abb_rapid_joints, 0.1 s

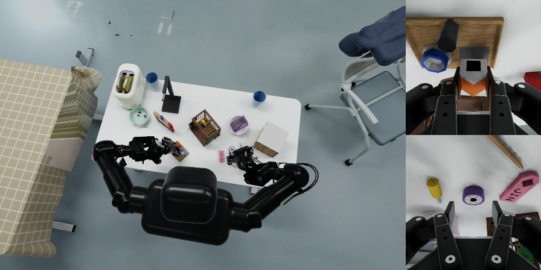R joints 71 -41 -35 107 -82 -8 -28, 332 -196 48, 50 28 -82, -48 87 0, 54. L joints -55 35 2 -101 -97 27 -32, 329 138 39, 33 -26 -91, 62 79 0, 30. Camera 10 -71 1444, 28 5 -96, 14 -99 -1
T_ROB_R: MoveAbsJ [70.7,-41.2,-34.7,106.6,-81.8,-8.1,-27.9], vmax, fine, tool0;
T_ROB_R: g_MoveTo 53.9;
T_ROB_L: MoveAbsJ [-55.3,34.7,2.5,-101.2,-96.6,27.5,-31.8], vmax, fine, tool0;
T_ROB_L: g_MoveTo 30.4;

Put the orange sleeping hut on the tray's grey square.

T_ROB_R: g_MoveTo 54.3;
T_ROB_L: MoveAbsJ [-54.9,34.1,3.0,-100.2,-96.0,26.8,-31.3], vmax, fine, tool0;
T_ROB_L: g_MoveTo 18.5;
